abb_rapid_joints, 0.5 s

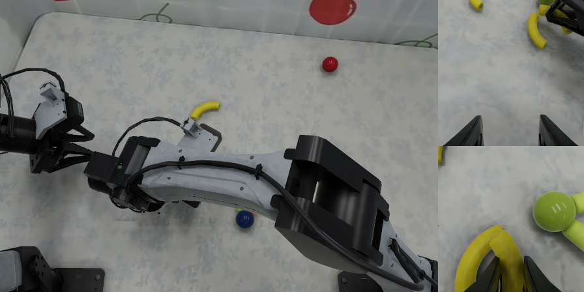R joints 72 131 103 -71 34 105, 215 47 41, 49 -30 -82, -51 -86 1, 18. L joints 13 81 48 -58 47 80, 236 241 102, 16 -71 -69, -93 -34 14, 42. Camera -20 -1 678, 41 1 -91, 1 -100 -1
T_ROB_R: MoveAbsJ [71.9,131.2,103.2,-70.9,33.7,104.9], vmax, fine, tool0;
T_ROB_R: g_MoveTo 18.4;
T_ROB_L: MoveAbsJ [13.5,81.3,47.7,-57.6,46.6,80.4], vmax, fine, tool0;
T_ROB_L: g_MoveTo 42.2;

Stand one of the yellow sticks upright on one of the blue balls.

T_ROB_R: MoveAbsJ [63.0,120.9,102.0,-76.2,12.9,110.7], vmax, fine, tool0;
T_ROB_R: g_MoveTo 4.5;
T_ROB_L: MoveAbsJ [12.1,80.6,47.4,-56.5,46.6,78.3], vmax, fine, tool0;
T_ROB_L: g_MoveTo 41.6;
